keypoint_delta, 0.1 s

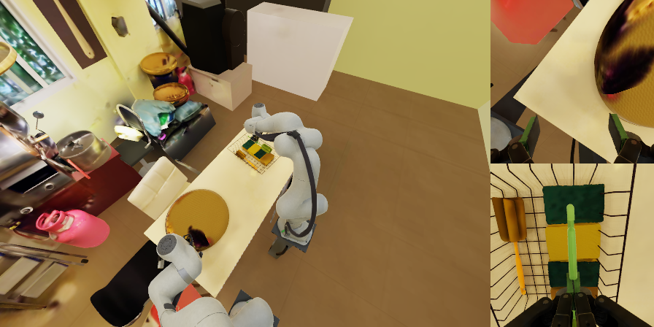R 86 1045 940, 0 100 0, 68 1 73, 1. L -269 991 111, 0 100 -1, -17 1 99, 88. Camera 1184, 0 82 57, 100 0 0

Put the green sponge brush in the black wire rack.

R497498499505500503499500496 L500500500
